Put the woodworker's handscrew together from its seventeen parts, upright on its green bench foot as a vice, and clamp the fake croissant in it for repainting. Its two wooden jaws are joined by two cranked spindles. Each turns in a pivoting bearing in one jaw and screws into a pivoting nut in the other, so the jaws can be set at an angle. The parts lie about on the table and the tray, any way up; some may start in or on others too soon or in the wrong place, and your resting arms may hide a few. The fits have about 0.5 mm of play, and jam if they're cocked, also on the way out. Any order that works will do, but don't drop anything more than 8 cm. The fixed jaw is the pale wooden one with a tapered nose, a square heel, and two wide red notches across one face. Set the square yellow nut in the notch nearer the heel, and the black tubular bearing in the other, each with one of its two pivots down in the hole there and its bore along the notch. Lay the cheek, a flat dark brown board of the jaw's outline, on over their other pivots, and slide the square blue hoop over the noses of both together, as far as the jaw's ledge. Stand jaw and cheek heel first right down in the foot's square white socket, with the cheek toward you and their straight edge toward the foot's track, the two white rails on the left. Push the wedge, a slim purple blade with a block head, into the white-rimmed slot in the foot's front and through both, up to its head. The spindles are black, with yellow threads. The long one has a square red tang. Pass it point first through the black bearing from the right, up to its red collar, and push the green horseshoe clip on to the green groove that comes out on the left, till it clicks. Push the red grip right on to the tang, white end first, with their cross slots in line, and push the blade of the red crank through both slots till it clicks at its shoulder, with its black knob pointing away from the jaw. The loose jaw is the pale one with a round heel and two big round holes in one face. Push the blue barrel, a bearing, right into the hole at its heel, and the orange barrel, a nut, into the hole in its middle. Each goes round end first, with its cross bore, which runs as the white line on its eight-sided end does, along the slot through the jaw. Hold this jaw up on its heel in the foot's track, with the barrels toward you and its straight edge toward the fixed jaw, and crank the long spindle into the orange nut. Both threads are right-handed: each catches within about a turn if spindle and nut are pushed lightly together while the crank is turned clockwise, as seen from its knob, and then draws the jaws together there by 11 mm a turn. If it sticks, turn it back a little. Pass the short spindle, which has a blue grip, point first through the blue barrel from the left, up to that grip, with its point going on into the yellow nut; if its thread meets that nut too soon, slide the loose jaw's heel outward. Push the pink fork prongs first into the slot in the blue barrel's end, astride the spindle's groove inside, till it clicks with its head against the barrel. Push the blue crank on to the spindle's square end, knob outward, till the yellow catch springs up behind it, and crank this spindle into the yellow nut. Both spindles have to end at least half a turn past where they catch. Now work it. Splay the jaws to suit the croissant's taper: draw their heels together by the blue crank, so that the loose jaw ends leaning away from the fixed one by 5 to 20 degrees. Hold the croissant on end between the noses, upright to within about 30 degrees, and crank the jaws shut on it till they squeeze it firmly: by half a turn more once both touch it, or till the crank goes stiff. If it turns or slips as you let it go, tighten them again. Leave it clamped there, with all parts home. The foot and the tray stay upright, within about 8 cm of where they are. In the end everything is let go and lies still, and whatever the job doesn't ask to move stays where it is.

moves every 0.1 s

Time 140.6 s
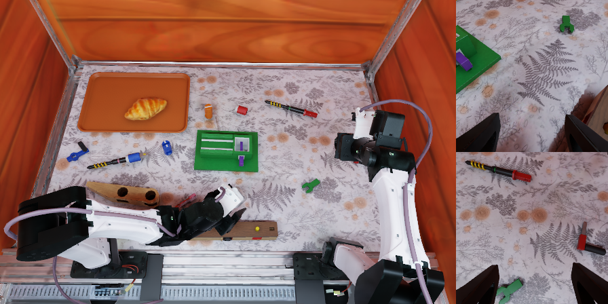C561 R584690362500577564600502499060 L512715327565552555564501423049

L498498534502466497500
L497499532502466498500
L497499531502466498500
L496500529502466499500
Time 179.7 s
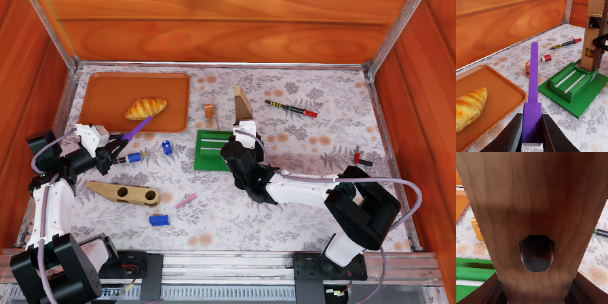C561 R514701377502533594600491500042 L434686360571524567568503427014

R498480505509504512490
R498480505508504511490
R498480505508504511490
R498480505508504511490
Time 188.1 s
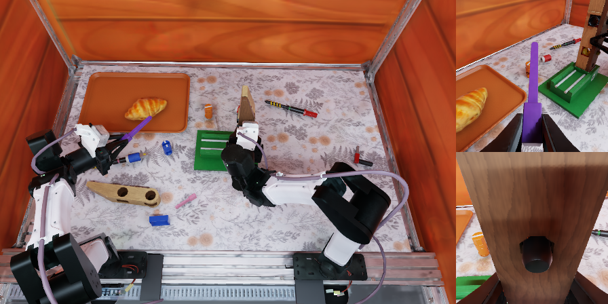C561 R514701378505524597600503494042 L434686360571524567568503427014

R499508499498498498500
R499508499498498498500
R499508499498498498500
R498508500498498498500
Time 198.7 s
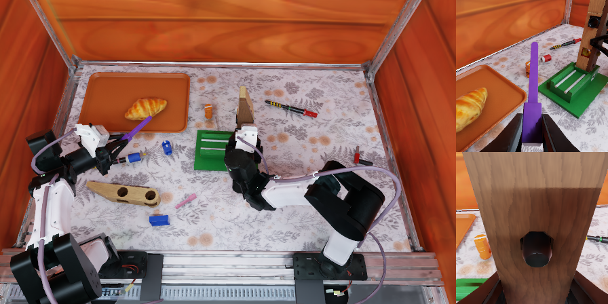C561 R513702378504518598600501496042 L434686360571524567568503427014

R500513500
R500513499
R500513500
R500514500
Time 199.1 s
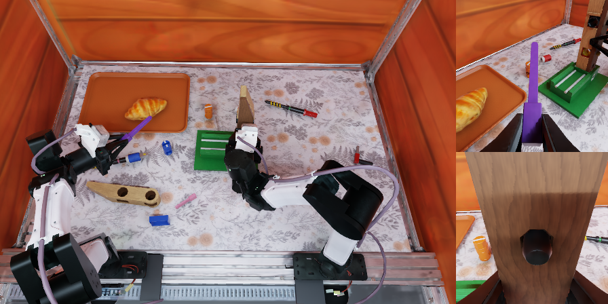C561 R513702378504518598600501496042 L434686360571524567568503427014

R500515500
R498515499
R498515499
R498516498
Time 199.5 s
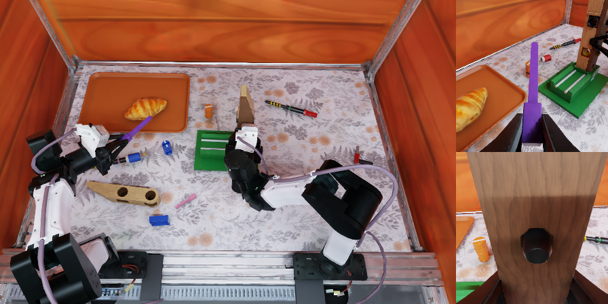C561 R513702378505517598600502495042 L434686360571524567568503427014

R498516498
R498517498498498499500
R499517498498498499500
R499518498497498499500
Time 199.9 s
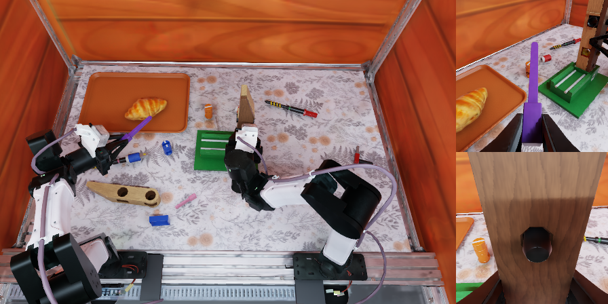C561 R513702379505517598600502495042 L434686360571524567568503427014

R499518498497498499500
R499519498497498499500
R499519497497498499500
R498519497497498499500
R498520497497497499500
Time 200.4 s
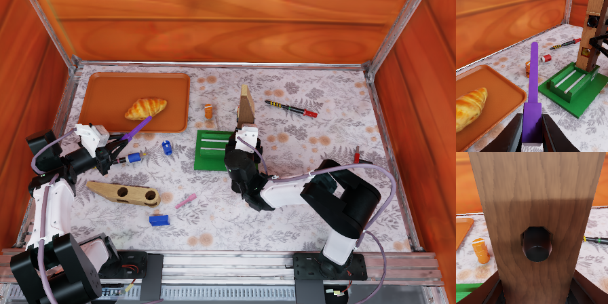C561 R514702379505516599600502494042 L434686360571524567568503427014

R499520497497498499500
R498520498497498499500
R498521498497497499500
R498521498496497499500
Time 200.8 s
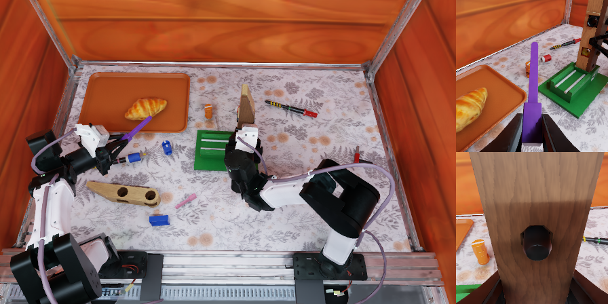C561 R514702379506516599600503494042 L434686360571524567568503427014

R498521498496497498500
R498521498496497498500
R498522498496497498500
R498522497496497498500
R498522497496497498500
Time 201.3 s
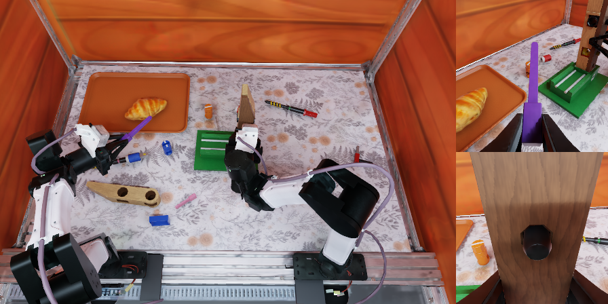C561 R514702379506515599600503494042 L434686360571524567568503427014

R498523496496496498500
R499523496496497498500
R498523495496497498500
R498523495495497498500
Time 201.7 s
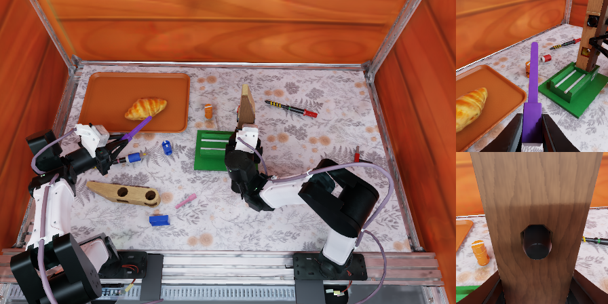C561 R514702379506515599600503493042 L434686360571524567568503427014

R498523495495497498500
R498524495495497498500
R498524494495497498500
R497524494495497498500
R497525495495497498500
R496525495495497498500
R496525495495497498500
R496525495495497498500
R496525496495497498500
R496525496495497498500
R495525496495496498500
R495525496495496498500
R495525497495496498500
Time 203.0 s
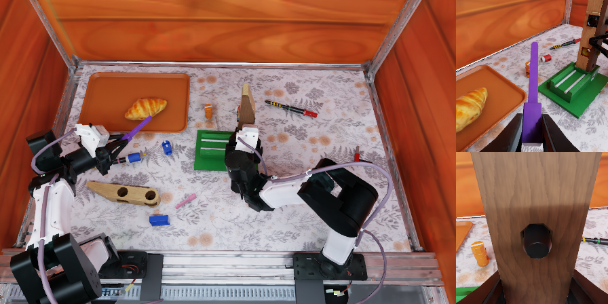C561 R514702379506515599600504493042 L434686360571524567568503427014

R496525497495496497500
R496525497495496497500
R496525497495496497500
R496525497495496497500
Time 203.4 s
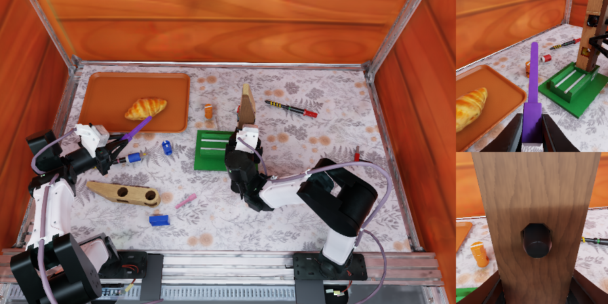C561 R514702379507514599600504493042 L434686360571524567568503427014

R497525497495496497500
R497525497494496497500
R497525496494495497500
R497525496494495497500
R498526496494495497500
R498526495494495497500
R497526494494495497500
R497526494494495497500
R498526494494496497500
R498527493494496497500
R497527493494495497500
R497527492494496497500
R497527492494496497500
R496528492494496497500
R496528492494496497500
R496528492494496497500
R495528491494496497500
R494529492494496497500
R494529492494496497500
R494529492494496497500
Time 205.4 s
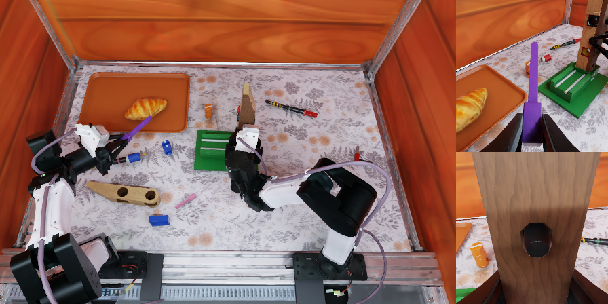C561 R514702379507514599600504492042 L434686360571524567568503427014

R493529492494495497500
R493529493494495497500
R493529493494495497500
R493528493494495497500
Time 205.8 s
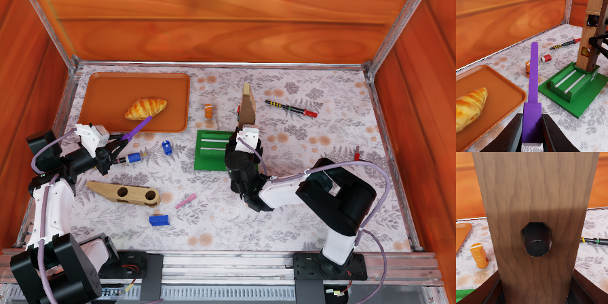C561 R514702379507514599600505492042 L434686360571523567568503427014

R493528494494495496500
R493529494494495496500
R493529494494495496500
R493528494493495496500
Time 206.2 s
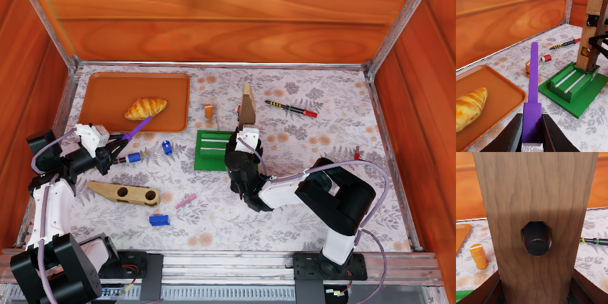C561 R514702379508513599600505491042 L434686360571523567568503427014

R493528494493494496500
R493528494493494496500
R494529494493494496500
R494529494493494496500
R494529494493494496500
R495529494493494496500
R495530494493494496500
R495530493493494496500
R495530493493494496500
R495530492493494496500
R495530492493494496500
R495530492493494496500
R495531491493494496500
R495531490493494496500
R495531490493494496500
R494532490493495496500
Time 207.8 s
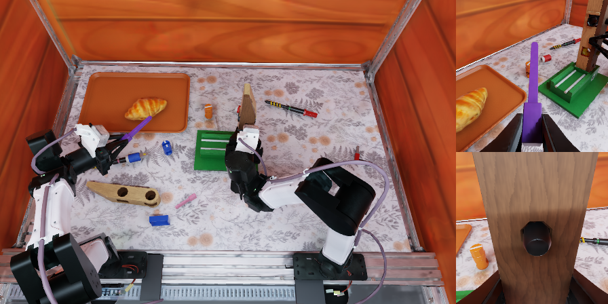C561 R514702379508513599600505492042 L434686360571523567568503427014

R494532490493495496500
R494532490493495496500
R493532490493495496500
R493532490493495496500
R492532490493495496500
R492532490493494496500
R491531490493494495500
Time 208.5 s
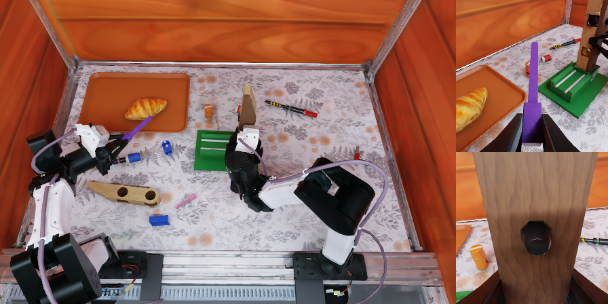C561 R514702379508513599599506491042 L434686360571523567568503427014

R491532490493494495500
R490531491493494495500
R490531491493494495500
R490531492492494495500
R490531492492494495500
R490531492492494495500
R490530493493494496500
R500530500493494496500
R502531500493494496500
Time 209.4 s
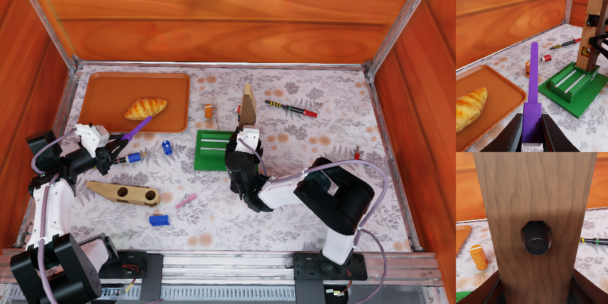C561 R514702379508513599599505491042 L434686360571523567568503427014

R502532499492494495500
R499530497493494496500
R499527495494495496500
R499527495494495496500
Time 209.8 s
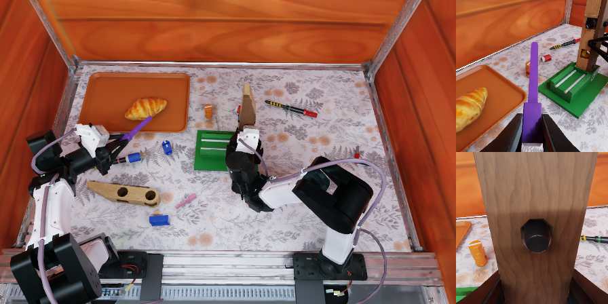C561 R514704379507514599600505493042 L434686360571523567568503427014

R500528495494495496500
R500529496494495496500
R499529496494495496500
R499530496493495496500
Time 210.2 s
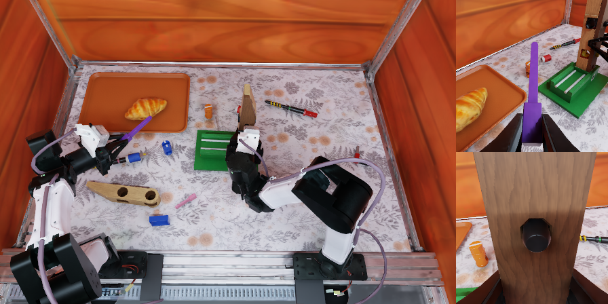C561 R514704379506513599600505493042 L434686360571523567568503427014

R499531496493495496500
R500531495493495496500
R500532494493495496500
R500532494493495495500
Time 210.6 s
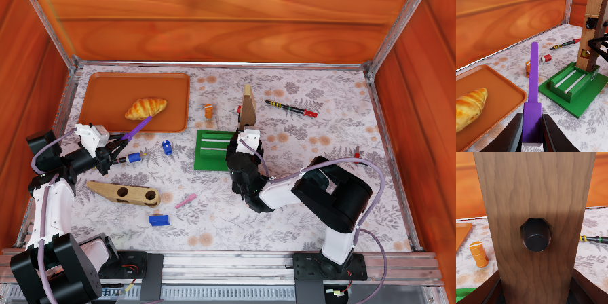C561 R515704379506513599600506493042 L434686360571523567568503427014

R500532494493495495500
R499533494493495495500
R499533495492495495500
R499533495492495494500
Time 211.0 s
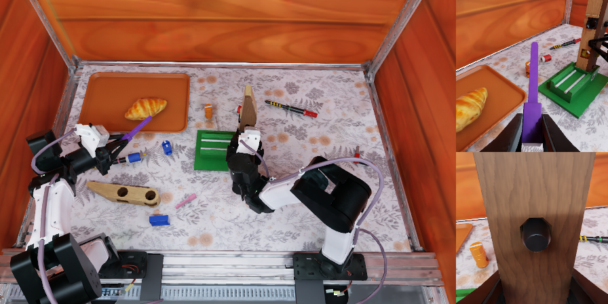C561 R515704379506512599600507493042 L434686360571523567568503427014

R499534495492495494500
R499534495492495494500
R499534495492495494500
R500534494492495494500
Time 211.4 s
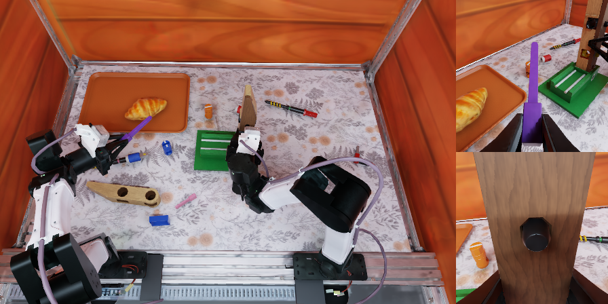C561 R515704379506512599600507493042 L434686360571523567568503427014

R500535493492495494500
R500535493492495494500
R499535493492495494500
R499535493491495494500
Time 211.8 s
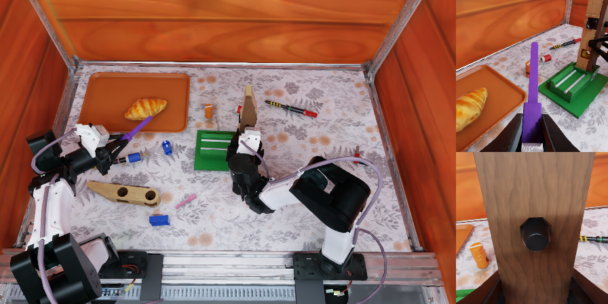C561 R515704379506512599599507493042 L434686360571523567568503427014

R500535494491496493500
R500536494491496493500
R500536494491496494500
R500536494491496494500
R500537494491496494500
R500537494491496494500
R501537494491496494500
R501537494491496493500
R501537494491496493500
R500537494491496493500
R500537494491496493500
R500537494491496493500
R501537494491496493500
R501537494491496493500
R501537494491496493500
R500500500500500500500
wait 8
R498502499501499498500
R496502497505499495500
R495502496506499493500
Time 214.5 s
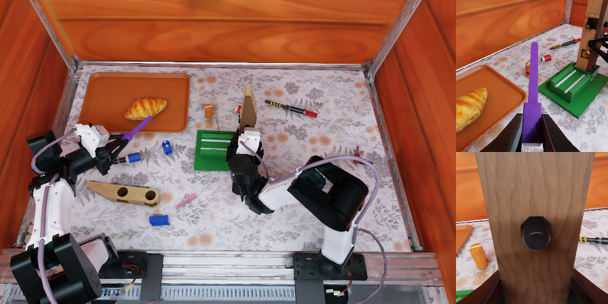C561 R515704379507510599600506493042 L434686360571523567568503427014

R496501496505499494500
R497501497503498496500
R498502497502498498500
R498502497
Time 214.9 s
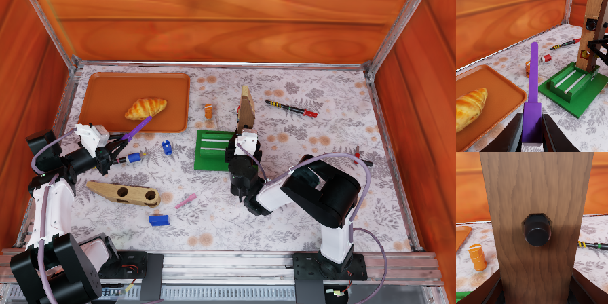C561 R514704379507507600600503493042 L434686360571523567568503427014

R499502497
R499501497
R499501497
R499501498
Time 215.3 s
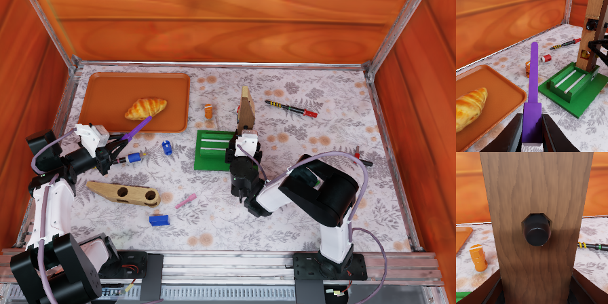C561 R514704379506506600600503494042 L434686360571523567568503427014

R499501498
hold
R500497499
R501494500
